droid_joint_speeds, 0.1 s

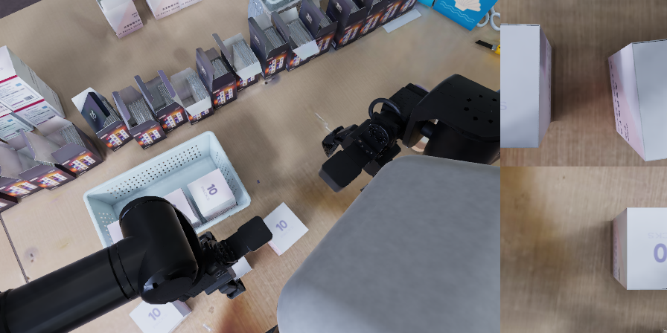R joints -60 -70 82 -162 10 81 73, 230 -205 186, -1 9 -100, 99 15 0, 92. L joints -80 46 -102 -137 90 72 24, 210 104 96, 0 -17 -99, -100 -2 1, 83. Camera 164 72 882, 25 -16 -95, -53 -85 0

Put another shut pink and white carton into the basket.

[0.00, 0.00, 0.00, 0.00, 0.00, 0.00, 0.00, 0.00, -0.40, -0.02, 0.15, -0.30, -0.31, 0.29, -0.89, 0.22]
